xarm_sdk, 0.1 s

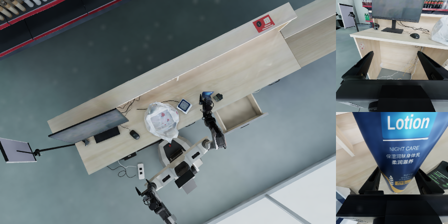R 393 -554 115, 73 -59 -34, -64 -77 -3, 69. L 119 339 61, 100 0 6, -1 -100 6, 106. Camera 374 -134 1548, 7 -6 -100, -61 -79 0
right.set_servo_cartesian([392.6, -553.9, 115.4, -175.0, -69.8, -44.6])
right.set_gripper_position(556)
left.set_servo_cartesian([119.5, 339.2, 60.7, 47.5, -84.9, 132.3])
left.set_gripper_position(850)

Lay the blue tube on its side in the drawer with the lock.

right.set_servo_cartesian([363.2, -566.4, 130.0, -167.0, -66.9, -55.9])
right.set_gripper_position(227)
